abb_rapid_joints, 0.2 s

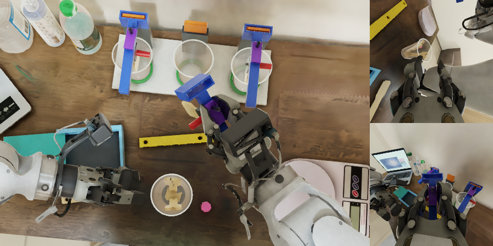R joints -72 -38 43 -132 -45 16 11, 380 -19 276, 70 70 -14, 69 -72 -12, 19. L joints 69 -23 -34 -113 -14 -25 -32, 230 86 156, 0 -93 -37, -40 -34 85, 34. Camera 227 -1 1007, 16 2 -99, 14 -99 0
T_ROB_R: MoveAbsJ [-72.0,-38.2,42.6,-131.5,-44.6,16.4,11.2], vmax, fine, tool0;
T_ROB_R: g_MoveTo 19.3;
T_ROB_L: MoveAbsJ [68.9,-23.0,-33.9,-113.4,-13.7,-25.2,-32.5], vmax, fine, tool0;
T_ROB_L: g_MoveTo 34.1;

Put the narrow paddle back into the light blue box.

T_ROB_R: MoveAbsJ [-66.9,-47.9,42.0,-131.7,-50.2,27.0,26.0], vmax, fine, tool0;
T_ROB_R: g_MoveTo 0.0;
T_ROB_L: MoveAbsJ [69.8,-22.1,-36.9,-114.0,-6.8,-25.2,-35.3], vmax, fine, tool0;
T_ROB_L: g_MoveTo 36.3;
